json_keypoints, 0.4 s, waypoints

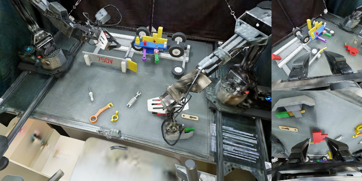R -181 -179 70, 25 9 -96, -28 96 2, 54. L 50 93 194, 57 -60 -55, -71 -70 3, 44. Camera -563 -161 708, 57 15 -81, 25 -97 -1
{"right": {"points": [-211.3, -189.6, 186.0, -171.0, -213.8, 69.6, -191.8, -143.3, 71.0]}, "left": {"points": [-18.9, 165.6, 261.0, 26.8, 70.4, 195.5, 72.5, 115.7, 193.3]}}

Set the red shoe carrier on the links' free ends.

{"right": {"points": [-213.3, -190.7, 183.4, -173.7, -214.8, 66.7, -194.7, -143.5, 68.5]}, "left": {"points": [-19.0, 166.1, 250.0, 27.6, 73.2, 182.0, 73.2, 118.4, 181.8]}}
